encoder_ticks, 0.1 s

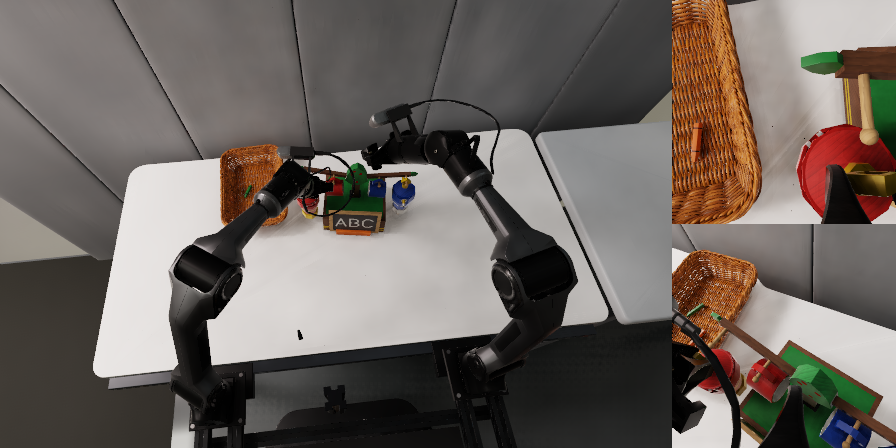R joints 15 99 -90 19 43 -18, 459 -113 308, 60 41 -68, 45 -88 -13, 66. L joints -33 114 -97 22 48 -36, 452 62 182, 49 -7 -87, -14 -99 0, 26. Camera -80 21 982, 47 -3 -88, -9 -100 -1
2217,3180,1028,2261,2539,1842,66,1670,3340,948,2296,2599,1642,26

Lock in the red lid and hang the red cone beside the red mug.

2217,3180,1029,2261,2539,1842,66,1670,3344,938,2303,2602,1648,14
